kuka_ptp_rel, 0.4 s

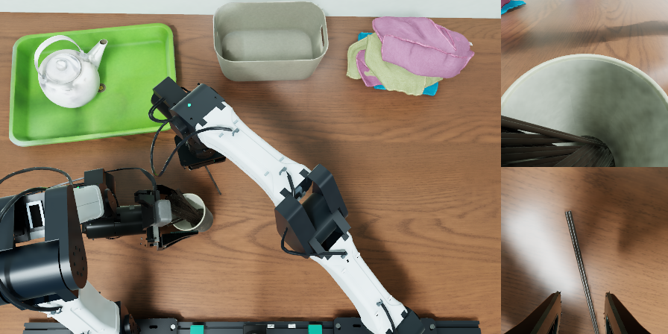R joints 46 149 138 -78 0 29, 356 106 45, 2 2 -100, 27 -96 -1, 25. L joints 11 107 36 -35 77 106, 230 131 66, 13 -96 -23, -99 -14 0, 66. Camera 44 39 904, 33 -3 -94, -1 -100 3

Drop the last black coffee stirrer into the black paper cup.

R: PTP_REL {A1 0.06, A2 0.08, A3 -3.14, A4 2.87, A5 0.01, A6 0.06}
R: GRIP(26.5)
L: GRIP(65.5)
